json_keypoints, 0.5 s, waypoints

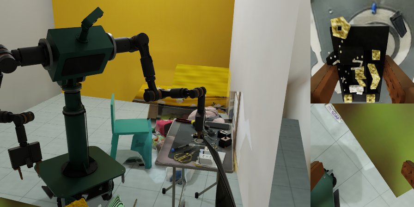R 363 -413 -15, 25 -1 -97, -1 -100 1, 72. L 638 503 28, -1 0 -100, 62 -79 0, 33. Base. Head 36 58. Camera 1788 -746 843, -74 58 -34, 62 78 0
{"right": {"points": [333.6, -411.5, 101.1, 363.6, -366.9, -15.6, 362.9, -458.8, -14.8]}, "left": {"points": [639.1, 503.3, 148.1, 654.5, 482.1, 28.1, 622.0, 523.6, 28.2]}, "base": [0.0, 0.0, 0.000], "head": [0.623, 1.013]}

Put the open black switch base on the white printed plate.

{"right": {"points": [334.7, -412.2, 101.5, 364.1, -367.1, -15.1, 363.7, -459.0, -14.5]}, "left": {"points": [641.1, 501.6, 143.9, 654.9, 482.3, 23.9, 625.5, 519.8, 23.9]}, "base": [-0.6, -0.2, 0.000], "head": [0.620, 1.012]}
